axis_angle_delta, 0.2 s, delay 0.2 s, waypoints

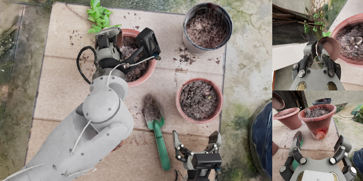R 321 -140 65, 98 14 -11, 13 -98 -14, 119. L 525 129 204, 86 15 -49, -41 -39 -83, 4. Camera 294 41 891, 14 0 -99, 14 -99 1

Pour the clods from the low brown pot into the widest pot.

right position: 0.0 0.0 0.0; gripper: 12.1
left position: 0.3 1.8 0.0; rotation: -0.92 0.26 0.29 10.3; gripper: 0.0
